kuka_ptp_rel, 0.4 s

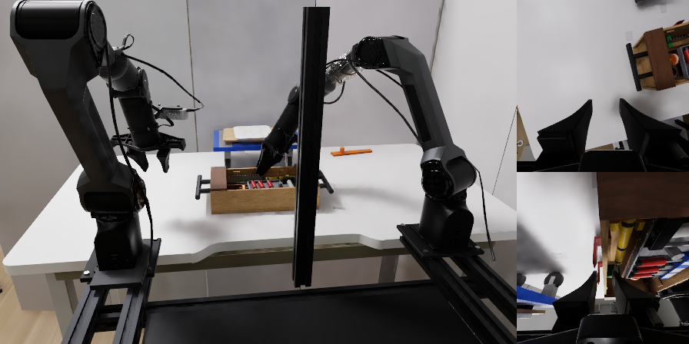R joints 32 122 -81 36 42 98, 342 10 61, 0 50 -87, -100 2 1, 24. L joints -7 67 -31 -4 38 11, 225 271 131, 33 -8 -94, -25 -97 -1, 43. Camera -617 126 475, 91 -10 -40, -11 -99 0

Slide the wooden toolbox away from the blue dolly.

R: PTP_REL {A1 -0.02, A2 0.05, A3 -0.03, A4 0.06, A5 -0.19, A6 0.01}
R: GRIP(21.4)
L: GRIP(44.3)
